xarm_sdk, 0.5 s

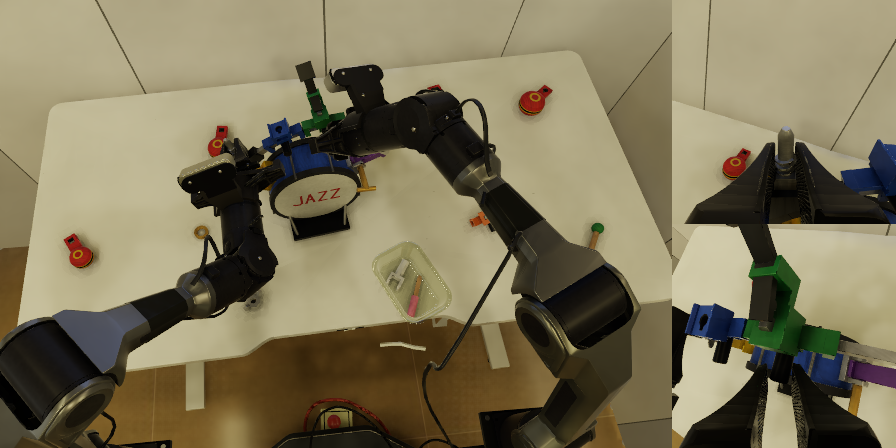R 430 -34 241, 42 51 -75, 41 -85 -34, 18. L 436 115 227, 98 12 -16, 16 -94 28, 14. Camera -7 -15 868, 43 -3 -90, -7 -100 -1
right.set_servo_cartesian([430.0, -34.4, 241.1, -155.8, -34.2, 11.9])
right.set_gripper_position(149)
left.set_servo_cartesian([436.0, 115.3, 227.0, 119.0, -71.0, 69.6])
left.set_gripper_position(121)

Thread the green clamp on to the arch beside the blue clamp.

right.set_servo_cartesian([426.1, -14.3, 238.6, -155.7, -35.4, 14.9])
right.set_gripper_position(139)
left.set_servo_cartesian([436.0, 115.2, 227.0, 119.0, -71.0, 69.5])
left.set_gripper_position(0)
